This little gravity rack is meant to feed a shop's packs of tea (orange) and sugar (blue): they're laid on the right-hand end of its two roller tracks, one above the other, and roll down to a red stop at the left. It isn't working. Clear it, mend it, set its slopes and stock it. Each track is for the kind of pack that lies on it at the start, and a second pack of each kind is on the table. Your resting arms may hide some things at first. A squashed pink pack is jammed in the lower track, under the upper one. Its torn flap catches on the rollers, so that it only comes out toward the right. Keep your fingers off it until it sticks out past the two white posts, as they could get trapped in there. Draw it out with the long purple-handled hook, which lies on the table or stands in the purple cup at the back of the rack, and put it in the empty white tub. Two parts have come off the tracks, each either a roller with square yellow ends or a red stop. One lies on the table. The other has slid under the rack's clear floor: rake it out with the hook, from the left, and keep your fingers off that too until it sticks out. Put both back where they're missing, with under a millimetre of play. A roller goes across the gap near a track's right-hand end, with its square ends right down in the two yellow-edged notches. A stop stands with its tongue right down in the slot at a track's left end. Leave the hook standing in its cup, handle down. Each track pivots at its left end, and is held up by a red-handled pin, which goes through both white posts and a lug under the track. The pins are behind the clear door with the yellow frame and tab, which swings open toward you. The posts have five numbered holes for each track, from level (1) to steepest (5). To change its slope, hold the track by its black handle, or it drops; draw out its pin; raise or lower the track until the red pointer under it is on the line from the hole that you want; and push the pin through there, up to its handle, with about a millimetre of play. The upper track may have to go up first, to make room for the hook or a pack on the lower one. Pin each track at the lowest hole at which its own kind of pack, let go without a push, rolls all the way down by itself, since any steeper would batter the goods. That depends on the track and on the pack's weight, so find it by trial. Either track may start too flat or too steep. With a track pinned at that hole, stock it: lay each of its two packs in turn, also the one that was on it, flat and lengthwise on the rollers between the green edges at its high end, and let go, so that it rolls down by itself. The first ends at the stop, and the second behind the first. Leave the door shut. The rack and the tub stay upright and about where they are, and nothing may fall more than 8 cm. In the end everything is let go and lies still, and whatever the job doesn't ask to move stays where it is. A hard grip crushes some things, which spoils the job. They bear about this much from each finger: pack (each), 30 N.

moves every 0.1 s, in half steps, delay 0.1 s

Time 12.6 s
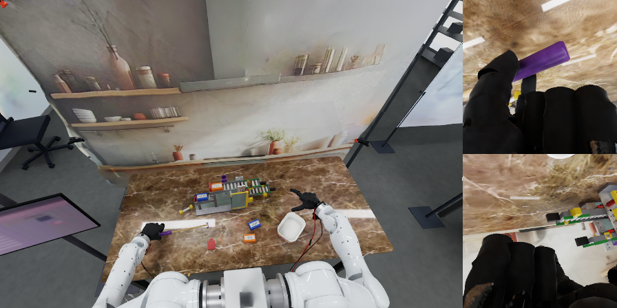C549 R587772393419558509489500401096e617725278 L393797357535593506479501598018e390715251

L508530497
L502522498
L504518498
L504514498
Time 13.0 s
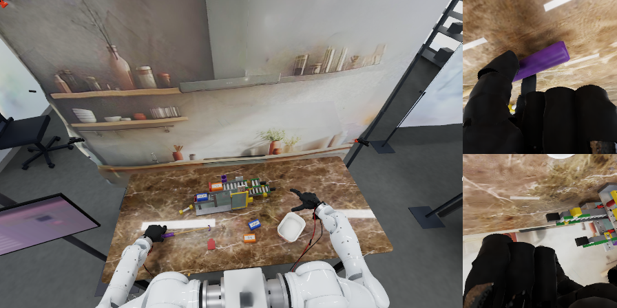C549 R587772393419558509489500401096e617725278 L394802357536593506480502598018e391718252

L504512498
L504508498
L506506498
L504504498
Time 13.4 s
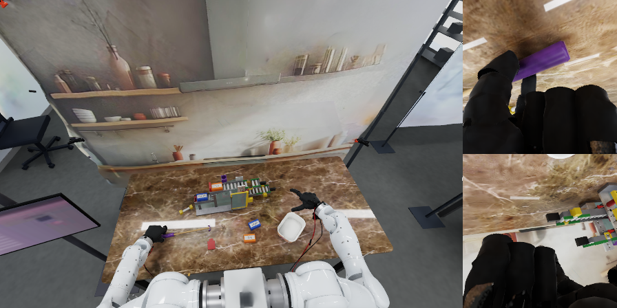C549 R587772393419558509489500401096e617725278 L394804357536593506480502598018e392719253

L504504498
L504504498
L504504496
L504504496
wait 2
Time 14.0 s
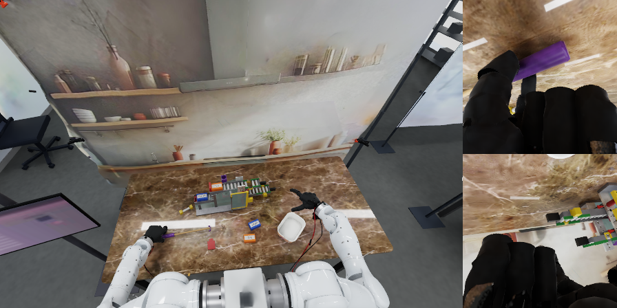C549 R587772393419558509489500401096e617725278 L395804357536593505480502598018e392720253

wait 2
L500500500500500500514
L500500500500500500514
L500500500500500500510
hold
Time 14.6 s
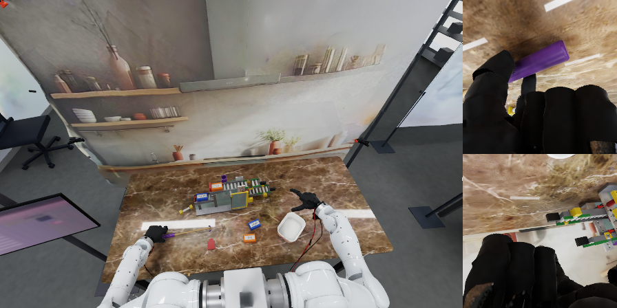C549 R587772393419558509489500401096e617725278 L395804357536593505480502598025e392720253

hold
hold
hold
L500500500500500500514
L500500500500500500514
